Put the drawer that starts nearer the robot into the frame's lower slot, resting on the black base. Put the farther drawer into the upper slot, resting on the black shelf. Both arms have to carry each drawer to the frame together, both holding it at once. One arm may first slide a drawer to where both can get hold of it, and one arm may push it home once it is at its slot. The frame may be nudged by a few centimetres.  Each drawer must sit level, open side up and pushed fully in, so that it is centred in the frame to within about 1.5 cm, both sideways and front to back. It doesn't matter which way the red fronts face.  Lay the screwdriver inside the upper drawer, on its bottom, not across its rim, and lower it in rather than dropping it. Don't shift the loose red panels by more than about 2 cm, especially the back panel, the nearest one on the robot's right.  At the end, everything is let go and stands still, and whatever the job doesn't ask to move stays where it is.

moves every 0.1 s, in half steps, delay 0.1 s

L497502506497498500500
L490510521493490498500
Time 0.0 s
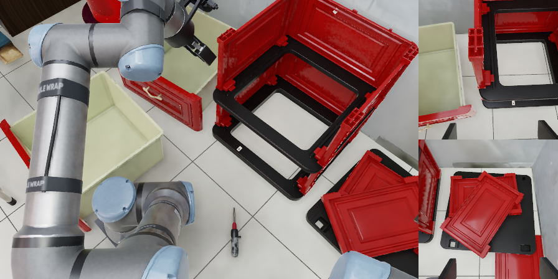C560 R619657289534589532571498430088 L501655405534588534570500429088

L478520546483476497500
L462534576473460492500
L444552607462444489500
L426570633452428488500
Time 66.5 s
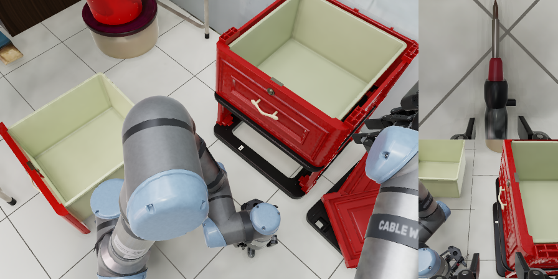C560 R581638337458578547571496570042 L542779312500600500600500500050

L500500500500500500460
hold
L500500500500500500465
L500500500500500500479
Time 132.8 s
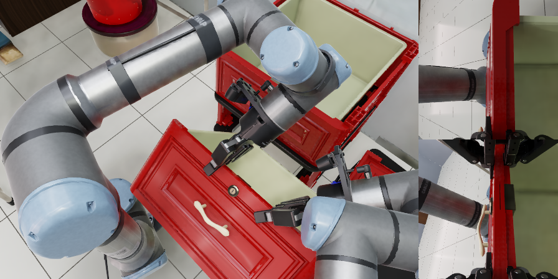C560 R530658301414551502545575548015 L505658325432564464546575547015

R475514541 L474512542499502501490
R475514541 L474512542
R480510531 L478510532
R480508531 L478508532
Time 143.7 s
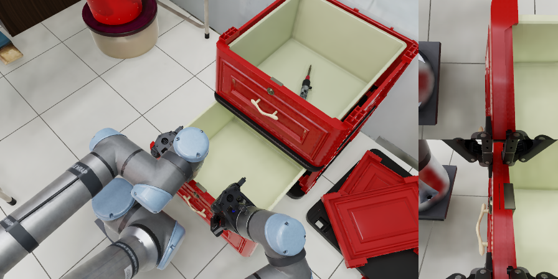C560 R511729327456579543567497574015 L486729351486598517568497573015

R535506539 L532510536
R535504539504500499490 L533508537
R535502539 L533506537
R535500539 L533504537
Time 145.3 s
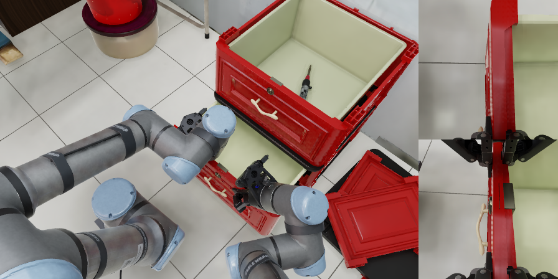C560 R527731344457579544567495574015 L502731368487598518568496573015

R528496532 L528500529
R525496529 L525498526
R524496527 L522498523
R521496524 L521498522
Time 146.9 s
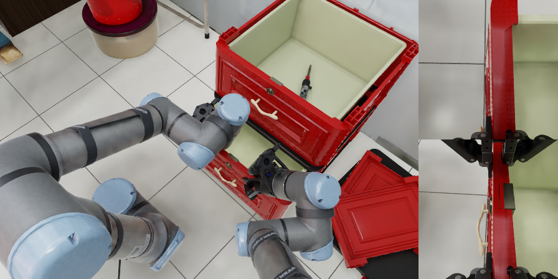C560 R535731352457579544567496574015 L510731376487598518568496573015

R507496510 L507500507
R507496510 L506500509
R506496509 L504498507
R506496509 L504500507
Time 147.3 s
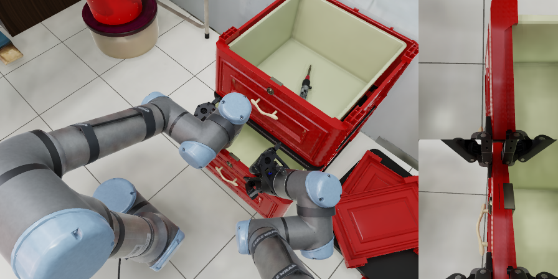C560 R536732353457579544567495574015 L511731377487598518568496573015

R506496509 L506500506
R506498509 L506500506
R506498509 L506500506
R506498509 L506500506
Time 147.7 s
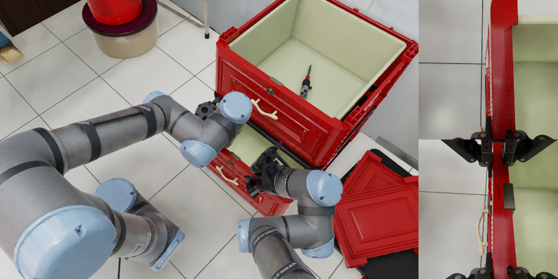C560 R537732354457579544567495574015 L512732377487598518568496573015

R506498509 L504500504
R504498507503500500527 L503500503501500499528
R503498506501500499527 L501500501501500499528
R503498503501500499527 L501500501501500499528
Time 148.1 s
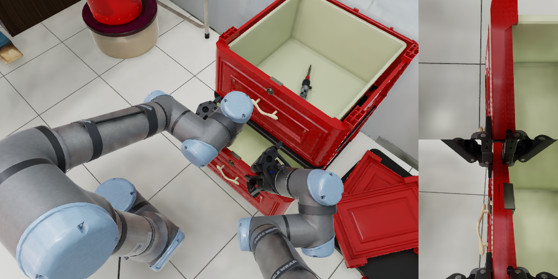C560 R537732354457579544567495574015 L512732378487597518568496573015

R503498503501500499527 L500500500501500499528
R501498501501500499521 L500500500500500500517
R501498501501500499505
R499498501
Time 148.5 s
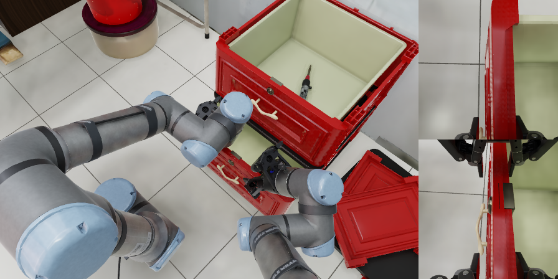C560 R537732355458579544567495574042 L512732378487597519568495573042

R499496501
hold
hold
hold
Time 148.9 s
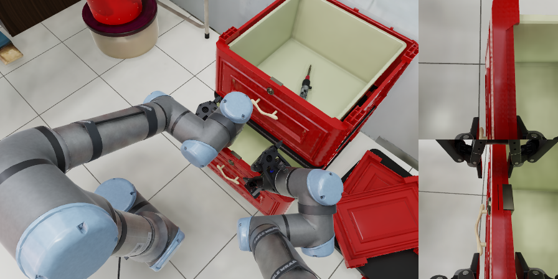C560 R537731355458579545567494574042 L512732378487597518568495573042

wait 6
R507466490 L496470504
R513430482 L491440508
R516402476 L483406517
R517384472 L476382524
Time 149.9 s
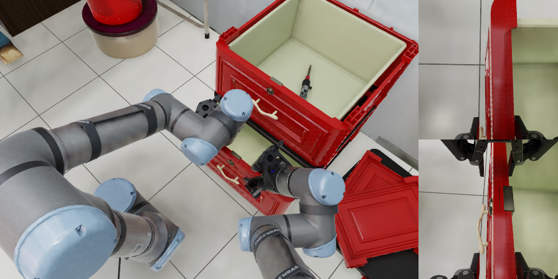C560 R538728354458579544567494574042 L512729379487597518568496573042

R508408473503502497460 L473394524
R499436476502502493460 L473412524
R490464479502502490460 L474432522
R485484481502502487490 L476444521
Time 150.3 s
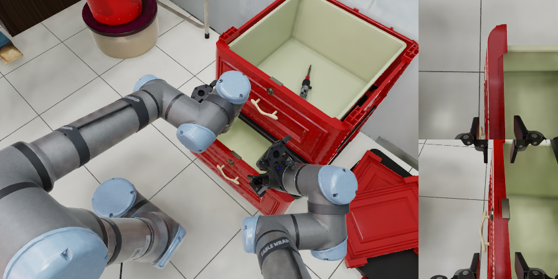C560 R539717351459579545568493573036 L509717381487597518568495573042

R482496481502504487470 L476452521
R482500481502504487486 L476456521
R481502483503504486500 L477458522
R483502486502502487500 L481464518
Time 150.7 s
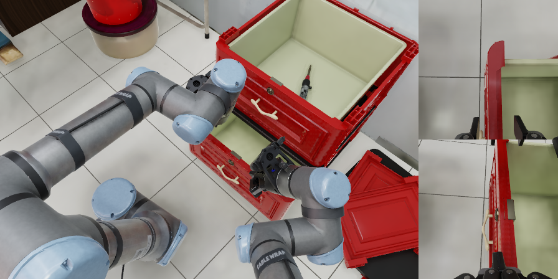C560 R537716348464581546568490573001 L506711384487597518568495573042

R483502486502502487500 L480466519
R483502486502502487500 L478468521
R482502484502502487500 L477468522
R482504484502504487500 L474466525
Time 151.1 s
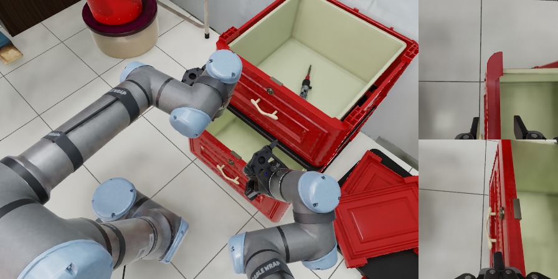C560 R535716346468583547568485572000 L504707386487597518568495573042

R482504484500504486500 L473466524
R482504484500504486500 L471466525
R482504484500504486500 L471466525
R482502484502502487500 L476468524
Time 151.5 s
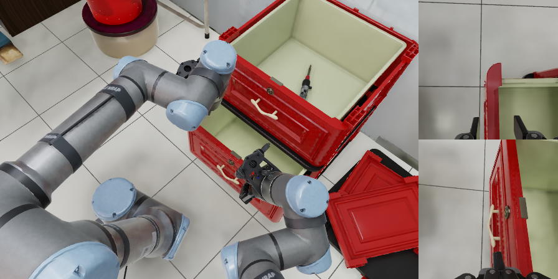C560 R533717344474584547568481571000 L501703389487597518568495573042

R486514491503502486500 L477474522
R492524497507502485500 L478478521
R494534503509502483500 L480482519
R496540507510502482500 L478482518
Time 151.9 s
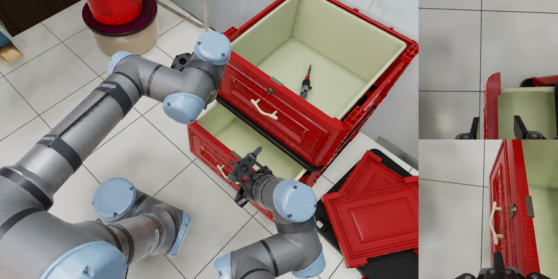C560 R531718343479585548568477570000 L498700392487597518568495573042

R496544510510502482500 L480484517
R497546511512502480500 L480484517
R498538510510502485500 L484486515
R503538511509502483500 L488490511
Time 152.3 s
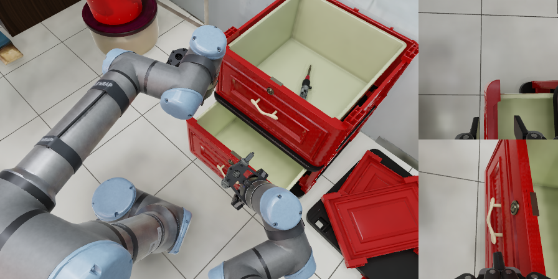C560 R530723344486584552566469568000 L495698394487597518568495573042

R507538513509502483500 L493494507
R510540513509504480500 L496496504
R514542514510504479500
R514542514510504479500
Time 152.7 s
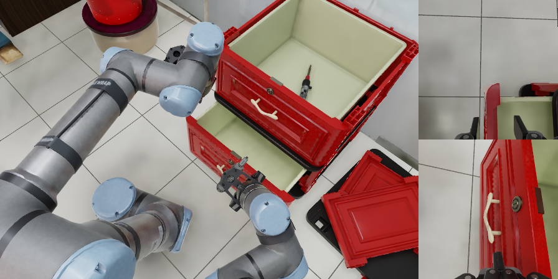C560 R531728345493583555564462566000 L494697395487597518568495573042

R514540514509504480500
R519532520509504483500
R524524524509504483500
R529516530507504485500
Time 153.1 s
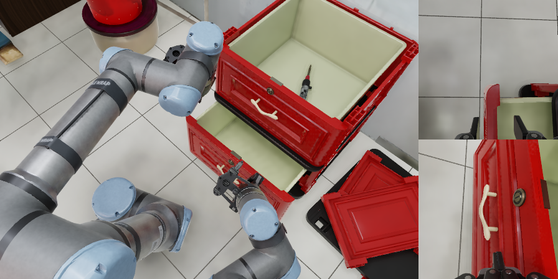C560 R533733347501581558562454564000 L494697396487597518568495573042

R532512533507504485500
R533510535507502485500
R533508537509502486500
R535508539509502486500
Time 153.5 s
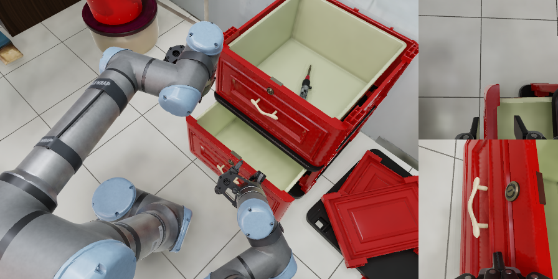C560 R537735350507579560560448561000 L494697396487597518568495573042

R535508539509504486500
R526504530507504487500
R526506530509502489500
R526506530509502489500
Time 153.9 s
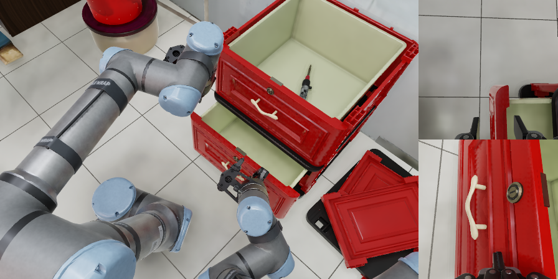C560 R540736354512577563557443559000 L494697395487597518568495573042

R529508533512500489500
R532510536512500489500
R526508530510500490500
R526508530510500490500
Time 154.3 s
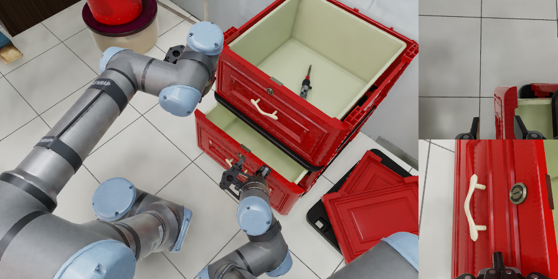C560 R544737358515574566554438557000 L494697395487597518568495573042

R526508530510500490500
R529508533511500492500
R532510536513500490500
R526508527511500492500
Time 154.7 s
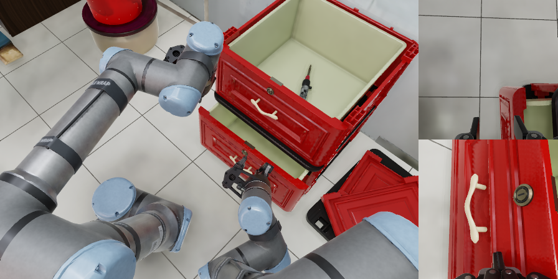C560 R547739361518570569552434554000 L494697395487597518568495573042

R528508529510500490500
R528508529510502490500
R531508532510502490500
R529510533512502489500
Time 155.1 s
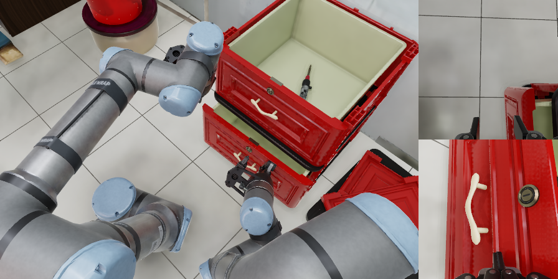C560 R550740365521567572549430551000 L494697395487597518568495573042

R525508529510500490500
R524508527509500492500
R524506524509500492500
R522506523507500493500
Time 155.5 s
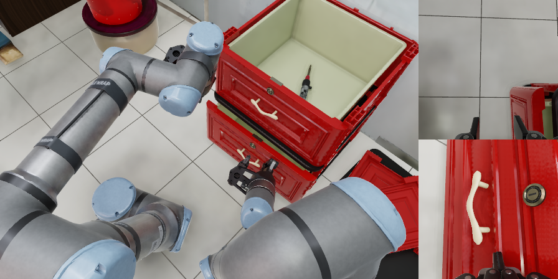C560 R553741368524563574546426548000 L494697395487597518568495573042

R522506523509500494500
R521506522509500494500
R519506520509500494500
R517504517506500494500
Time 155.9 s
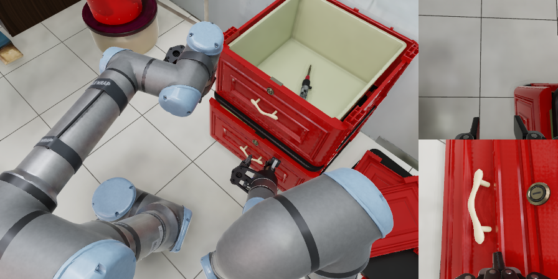C560 R556742371525560576544423546000 L494697395487597518568495573042

R515504516506500494500
R511502514504500496500
R510502513
R510502513504502496500
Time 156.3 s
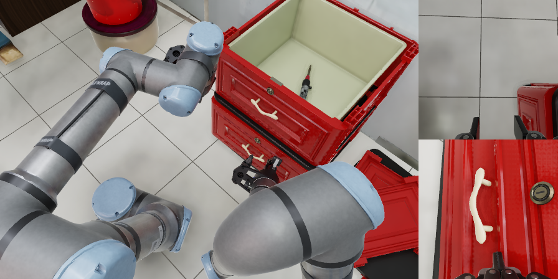C560 R557743372526558577543421545000 L494697395487597518568495573042

R510502510
R510502510
R510500510504500496500
R508500509
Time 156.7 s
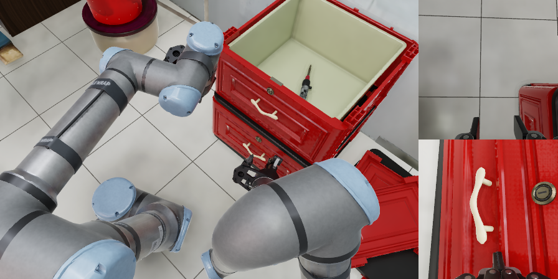C560 R558743373527557578542420543000 L494697395487597518568495573042

R508500509
R508500509
R507500507503500497500
R506500509
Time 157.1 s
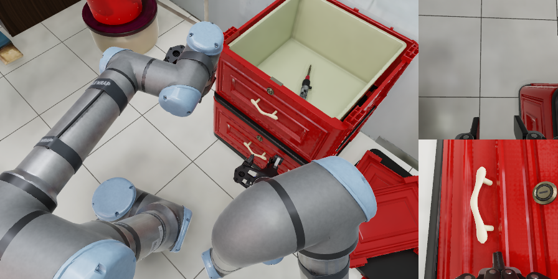C560 R559743374528555578541419543000 L494697395487597518568495573042

R506500509
R504500507
R506500506
R506500506
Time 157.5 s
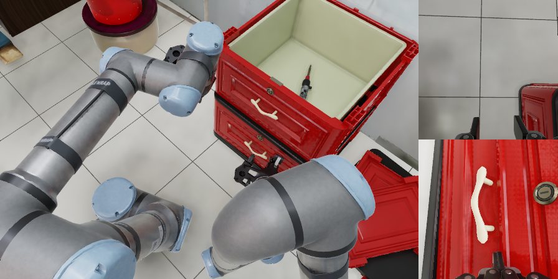C560 R560743375528555579540419542000 L494697395487597518568495573042

R507500507
R507500507
R504500507
R506498506
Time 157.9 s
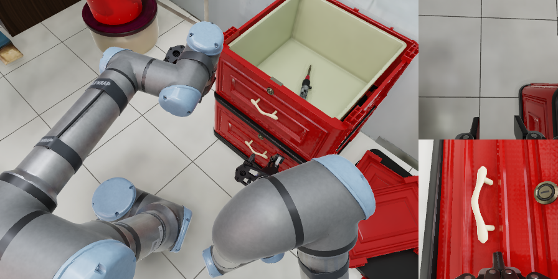C560 R560744376528555579540419542000 L494697395487597518568495573042

R504498504
R504498504
R503498503
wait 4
R489476486503502500530
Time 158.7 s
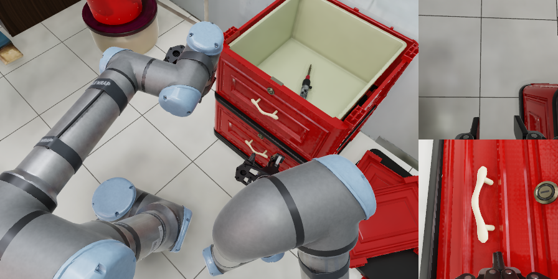C560 R561744376528555579540419542000 L494697395487597518568495573042

R474452470503502500530
R450418445503502500530
R431392428501500499530
R429390427501500499518
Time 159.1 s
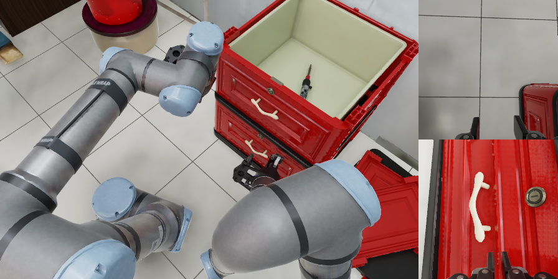C560 R558739373528554579540418541020 L494697395487597518568495573042

R433396428
R453426448
R471452467
R485474481
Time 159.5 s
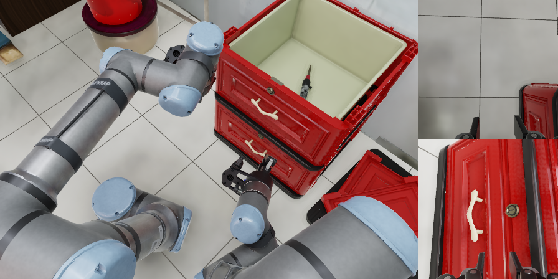C560 R550727365529554579540418541030 L494697395487597518568495573042

R492486491
R496494496
R499496499
hold
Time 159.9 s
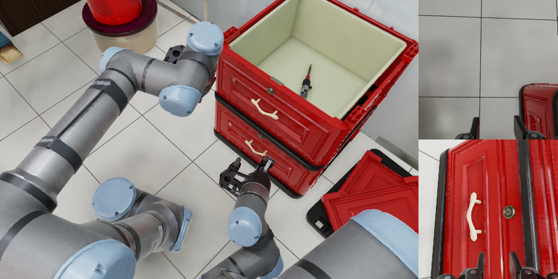C560 R548724363529554579540418541030 L494697395487597518568495573042

hold
hold
hold
hold
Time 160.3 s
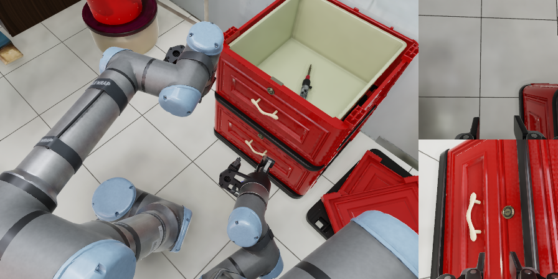C560 R548724363529554579540418541030 L494697395487597518568495573042

hold
hold
hold
hold
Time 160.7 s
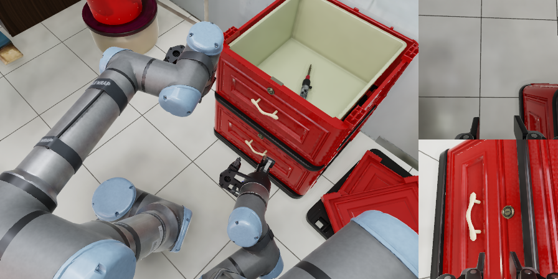C560 R548724363529554579540418541030 L494697395487597518568495573042

hold
hold
hold
hold
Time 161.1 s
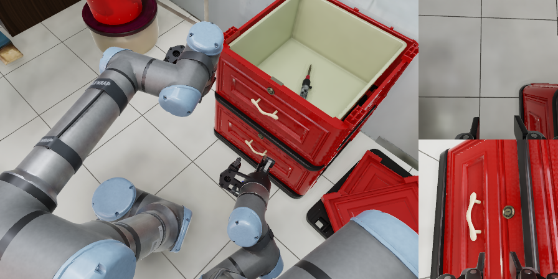C560 R548724363529554579540418541030 L494697395487597518568495573042

done
